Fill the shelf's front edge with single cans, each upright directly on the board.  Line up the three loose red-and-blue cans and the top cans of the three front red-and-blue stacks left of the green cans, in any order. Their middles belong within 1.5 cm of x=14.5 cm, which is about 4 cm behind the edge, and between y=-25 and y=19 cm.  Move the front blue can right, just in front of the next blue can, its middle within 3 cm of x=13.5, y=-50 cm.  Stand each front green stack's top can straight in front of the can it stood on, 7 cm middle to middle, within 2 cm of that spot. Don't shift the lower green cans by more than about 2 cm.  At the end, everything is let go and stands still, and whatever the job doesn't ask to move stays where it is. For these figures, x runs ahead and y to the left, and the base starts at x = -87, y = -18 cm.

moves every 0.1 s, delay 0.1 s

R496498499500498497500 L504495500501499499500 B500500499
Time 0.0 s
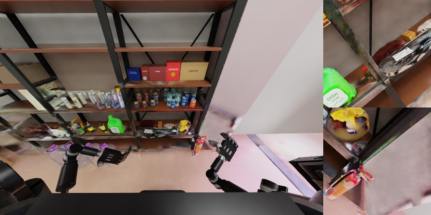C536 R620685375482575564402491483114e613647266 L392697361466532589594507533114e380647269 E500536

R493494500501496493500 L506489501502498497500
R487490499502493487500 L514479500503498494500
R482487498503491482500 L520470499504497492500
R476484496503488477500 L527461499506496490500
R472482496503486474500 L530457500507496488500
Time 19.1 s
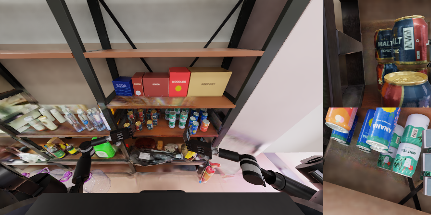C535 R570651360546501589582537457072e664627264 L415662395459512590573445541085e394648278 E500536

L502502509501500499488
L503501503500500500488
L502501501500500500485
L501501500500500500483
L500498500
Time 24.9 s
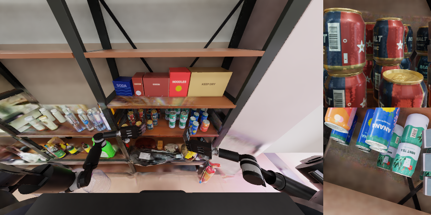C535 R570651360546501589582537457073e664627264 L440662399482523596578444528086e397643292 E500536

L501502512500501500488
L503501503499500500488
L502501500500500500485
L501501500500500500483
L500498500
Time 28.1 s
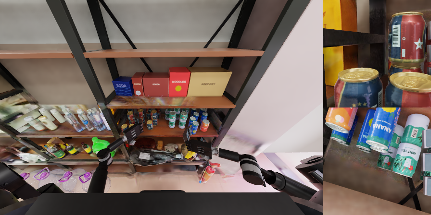C535 R570651360546501589582537457072e664627264 L428662393426522564544444570085e422645258 E500536

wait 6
L504500496500502501500
L509500492500505501500
L518499487500509502500
L525498484500512504500
L534498485500517506500
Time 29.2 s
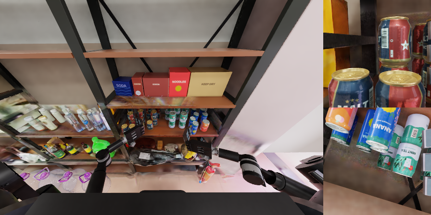C535 R570651360546501589582537457072e664627264 L433662389432521570551445566085e419646257 E500536

L541497487501521507500
L539497492502521507500
L535498497502519507500
L525499502502514506500
L517500504502510505500
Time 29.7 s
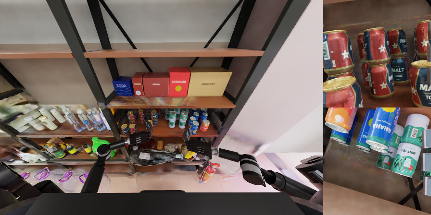C535 R570651360546501589582537457073e664627264 L453661384459512590577452542085e409648263 E500536

L508499502501505503500
L502499501
hold
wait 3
L506501504501504501500
L512501508501508503500
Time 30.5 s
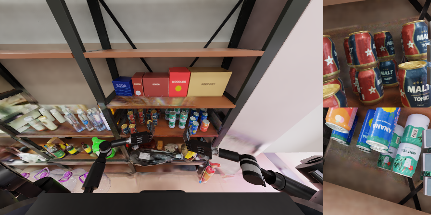C535 R570651360546501589582537457073e664627264 L457661385466509594583455534085e407647271 E500536

L519500520502511505500
L525500532504514506500
L519500537504512505500
L513501540503509504500
L507503532502505503500
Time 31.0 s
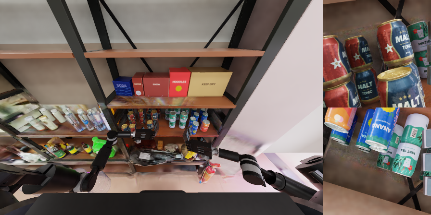C535 R570651360546501589582537457073e664627264 L466662399485502599591461514085e405643290 E500536

L503500525502502502500
L502500513501501500489
L502500504500501500489
L502501501500500500484
L501501500500500500482
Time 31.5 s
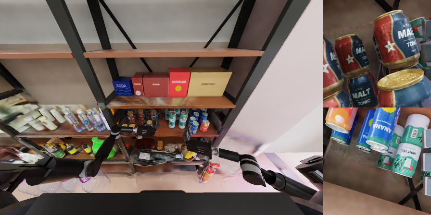C535 R570651360546501589582537457073e664627264 L468663407489499599592463510057e406637301 E500536

L501498500
L500496500
L500491500
L500485500
L500490500
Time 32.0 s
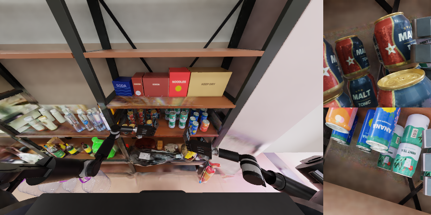C535 R570651360546501589582537457073e664627264 L468661407489501599592463511056e406637301 E500536

L500498500
hold
hold
L496498495500495500500
L492498490500490500500
L485498485501483500500
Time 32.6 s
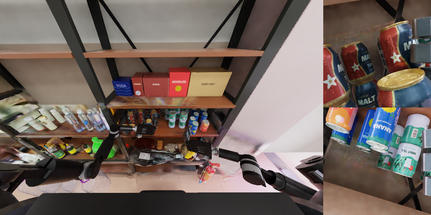C535 R570651360546501589582537457073e664627264 L467658406484500599592463515056e407638297 E500536

L480498482500477500500
L478499482500473500500
L477499484501470501500
L476502486501469501500
L477506488500470500500
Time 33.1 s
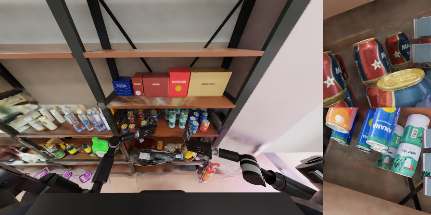C535 R570651360546501589582537457073e664627264 L455657397436499577571463560056e420644269 E500536

L481507492500475500500
L484507495500481500500
L491508497500489500500e500500495
L497509498500496500500e486507500
L498507500
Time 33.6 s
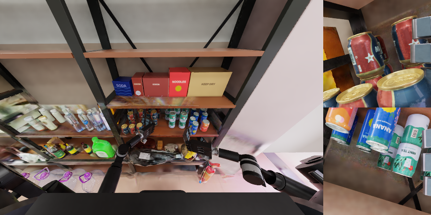C535 R570651360546501589582537457073e664627264 L448660395416500554550463578056e432640259 E500536

L499507500
L498503498500500500530
L497499496500499500530e490504498
L499499497500500500508e491504500
L499499500
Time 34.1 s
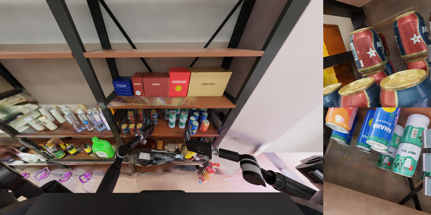C535 R570651360546501589582537457073e664627264 L447662394416500554550462578086e428642258 E500536

hold
hold
hold
L505498496
L510495493500502500500
L519491491499505500500
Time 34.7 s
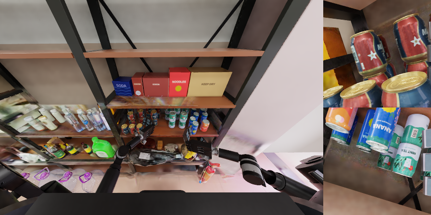C535 R570651360546501589582537457073e664627264 L448661393416499554551462577086e427642258 E500536

L527488489499507500500
L536484495500509500500e498501505
L542480501500511500500e497501515
L540479507501510500506
L536480511500507500506
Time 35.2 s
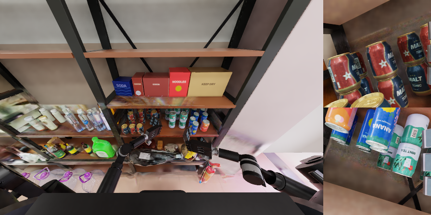C535 R570651360546501589582537457073e664627264 L465653390426499567562463569088e429641259 E500536

L526485512500505500500
L517489511500504500500e494501522
L508494506e490504515
L501498503
hold
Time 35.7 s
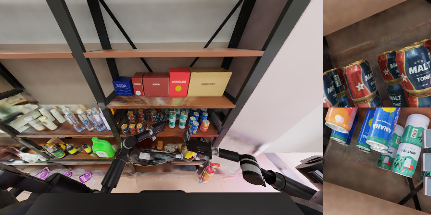C535 R570651360546501589582537457073e664627264 L476647395431500572567463564091e431640269 E500536

hold
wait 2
L504497504500501500500
L508494509500503500500
L513490519501504500500e495497527
L516487527501505500500e496494536
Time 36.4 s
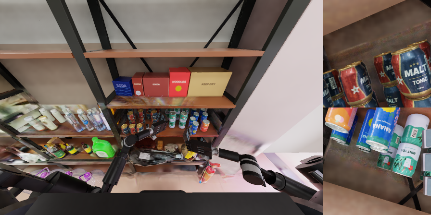C535 R570651360546501589582537457073e664627264 L479646399434500575570463562091e432638274 E500536

L510487533500500500500
L505488535500495499500
L499491532501492500500
L494494527500489500500
L494498520500490500500
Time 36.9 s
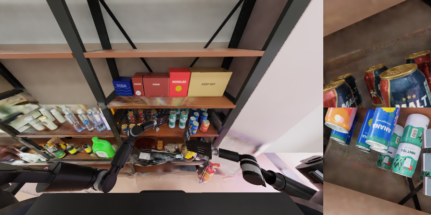C535 R570651360546501589582537457073e664627264 L481641414428499570565463566092e435632287 E500536

L496499516501492500500e505490513
L500500510500495500482e497496511
L502500505500499501482
L501499502501500500486
L500501501500500500483
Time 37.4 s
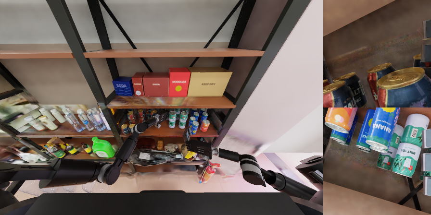C535 R570651360546501589582537457073e664627264 L481641420422500562558463573057e438627292 E500536

L500497501
L500494500
L500487500e498500503
L500480500e499498504
L500486500
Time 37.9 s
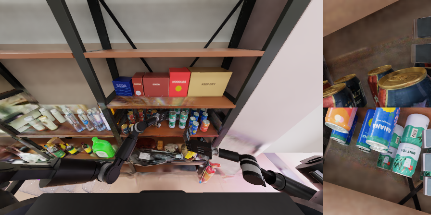C535 R570651360546501589582537457073e664627264 L481637420422500563558464573057e438627293 E500536

L500496500
hold
hold
hold
L496499492
L492498483
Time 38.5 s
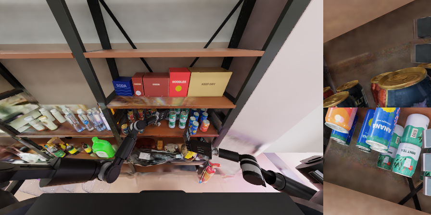C535 R570651360546501589582537457073e664627264 L480634419422499562558463572057e437628291 E500536

L488499470
L484502461e485524468
L483515463500499500500e481524468
L485528468501498501500
L485540474500495500500
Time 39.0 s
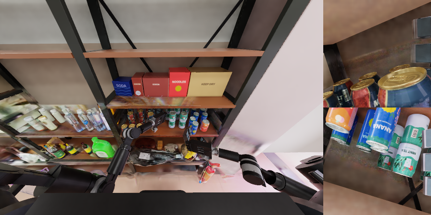C535 R570651360546501589582537457073e664627264 L473638404421499561557463573057e433636279 E500536

L485547480500494500500
L486543485500495500500
L485535490500496500500
L490526495
L495519497
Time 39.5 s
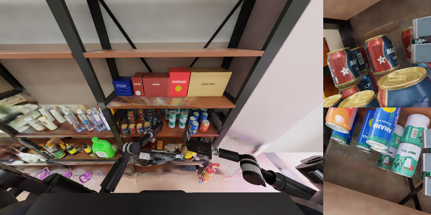C535 R570651360546501589582537457073e664627264 L465660395416500554551463578057e426642267 E500536

L498512499
L500509500
L499503498500499500529
L497498496500499500529
L498499497500500500508
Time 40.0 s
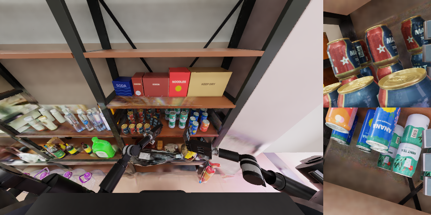C535 R570651360546501589582537457073e664627264 L464662394416499554550462578086e423643267 E500536

hold
hold
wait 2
L501494497500499499500
L501486494
L501474497500498495500
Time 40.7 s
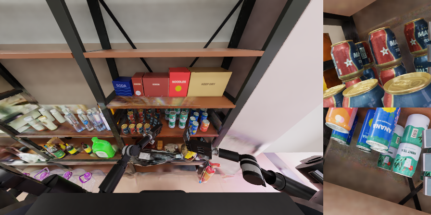C535 R570651360546501589582537457073e664627264 L464659393415499553549462578086e425643266 E500536

L500465500501497492500
L495464513502499491500
L490465525502502490500
L483473535502507490500
L478483539501511490500
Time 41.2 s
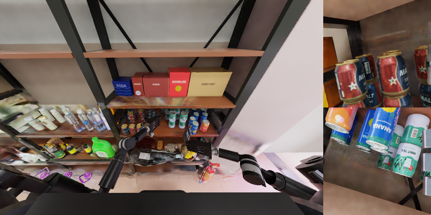C535 R570651360546501589582537457073e664627264 L462643400417512554544453577086e425642270 E500536

L479490532501510493500
L485495522501507496500
L492498511500503498500
L498500503
hold
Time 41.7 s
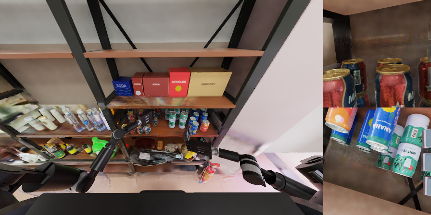C535 R570651360546501589582537457073e664627264 L454640412425518564548449571086e400643289 E500536

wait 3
L495499507501502498500
L491499514501505497500
L484500521501506496500
L481501526500506495500
L484503522499504496500
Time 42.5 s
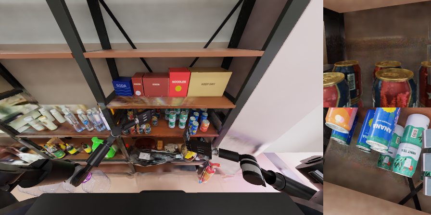C535 R570651360546501589582537457073e664627264 L449640420432521571552445566086e391640295 E500536

L488504516499502497500
L496504508500501498488
L502502503500500499488
L502501501499500500485
L501500501500500500483
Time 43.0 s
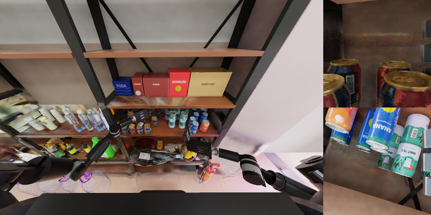C535 R570651360546501589582537457073e664627264 L446641424434523572551444565065e388638299 E500536

L500497501
L500495500
L500487500
L499480500
L499486500
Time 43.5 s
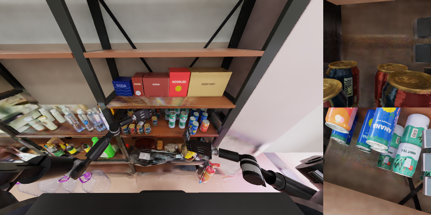C535 R570651360546501589582537457073e664627264 L447638424434524571551444566057e388637300 E500536

L499496501
hold
hold
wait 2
L504500494
L509500487500502500500
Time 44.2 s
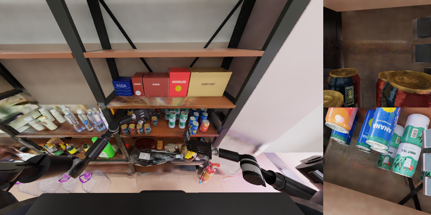C535 R570651360546501589582537457073e664627264 L447635424434523571551444565057e387637301 E500536

L517500478500504501500
L524500471500505500500
L529500467500506501500
L531500464499506500500
L534498464500505501500
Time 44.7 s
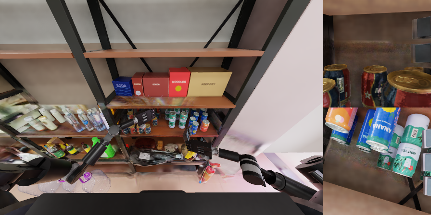C535 R570651360546501589582537457073e664627264 L458635410440524577556444561057e388639295 E500536

L539498464500504501500
L541499471501499500500e543511475
L544500476500495500500
L537512485500492500500
L530522493501489501500
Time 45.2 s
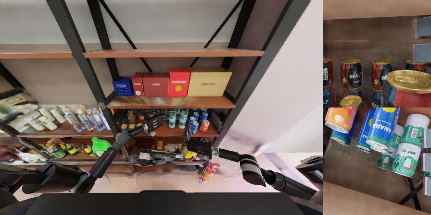C535 R570651360546501589582537457073e664627264 L479635394439523576556444561057e404644284 E500536

L516536497500489500500
L503548500499491500500
L493543502500493500500
L489535503500495500500
L491525502
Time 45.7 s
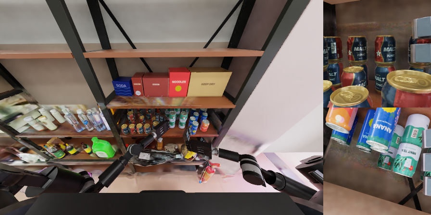C535 R570651360546501589582537457073e664627264 L483656393427523565545445570057e413644278 E500536

L494517501
L497512501
L499508501
L498503499501499500517
L496499497500499500517
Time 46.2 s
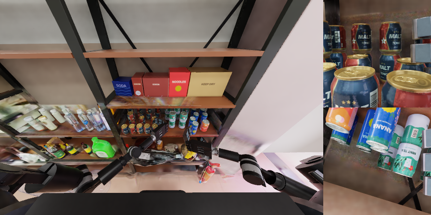C535 R570651360546501589582537457073e664627264 L481663394426522564544444570069e407644283 E500536

L498499498500500500516
L500502498500500500511
hold
hold
hold
